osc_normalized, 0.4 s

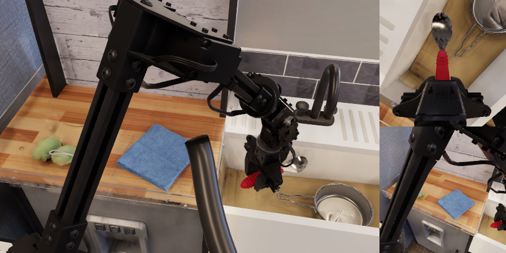R 282 -201 115, 10 6 -99, -82 -56 -11, 24. Camera -121 -158 618, 70 13 -70, 18 -98 0

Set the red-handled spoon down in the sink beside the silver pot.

[0.008, -0.001, -0.201, -0.006, 0.000, 0.006, 0.46]
